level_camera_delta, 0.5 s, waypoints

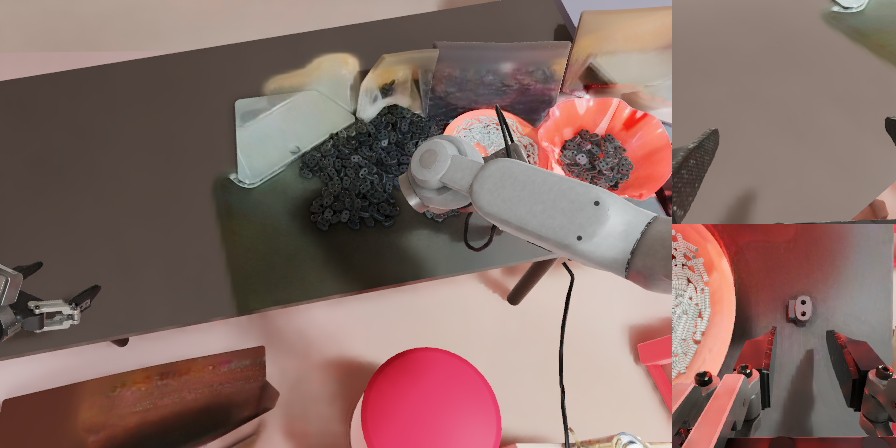R 289 824 423, 55 82 16, 28 0 -96, 35. L -428 733 289, 28 64 72, 93 0 -37, 99. Camera 855, -3 89 45, 100 4 0

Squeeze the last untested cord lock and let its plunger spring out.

R520513504500501500501 L500500500500500500501
